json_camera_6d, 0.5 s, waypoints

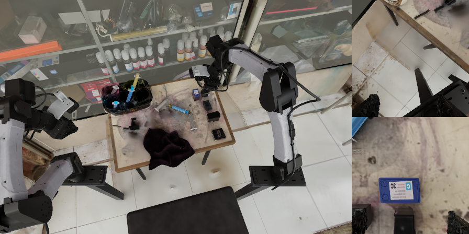R 119 -145 943, -42 48 77, -19 -88 44, 71. L -375 31 715, 23 17 96, 81 52 -29, 52. Camera 837, -1 -48 -88
{"right": {"position": [0.119, -0.145, 0.943], "rotation": [-0.887, -0.037, -0.460, -0.191, -0.878, 0.438], "gripper": 0.071}, "left": {"position": [-0.375, 0.031, 0.715], "rotation": [0.545, -0.838, 0.024, 0.808, 0.516, -0.285], "gripper": 0.052}}

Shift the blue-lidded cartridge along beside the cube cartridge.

{"right": {"position": [0.101, -0.117, 0.980], "rotation": [-0.891, -0.039, -0.453, -0.196, -0.866, 0.460], "gripper": 0.072}, "left": {"position": [-0.375, 0.031, 0.715], "rotation": [0.545, -0.838, 0.023, 0.807, 0.517, -0.285], "gripper": 0.052}}
